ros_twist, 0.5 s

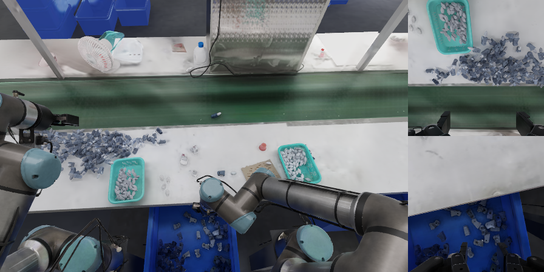R 151 -44 55, 0 0 -100, -22 -97 0, 43. L 381 440 428, 48 -1 -88, 2 100 -1, 87. Camera -93 -2 1047, 54 -4 -84, -5 -100 1

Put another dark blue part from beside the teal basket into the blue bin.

right_twist: {linear: {x: 0.228, y: -0.058, z: 0.030}, angular: {x: -0.13, y: 0.06, z: -0.96}}
right_gripper: {position: 0.043}
left_twist: {linear: {x: 0.000, y: 0.000, z: 0.000}, angular: {x: 0.00, y: 0.00, z: 0.00}}
left_gripper: {position: 0.088}
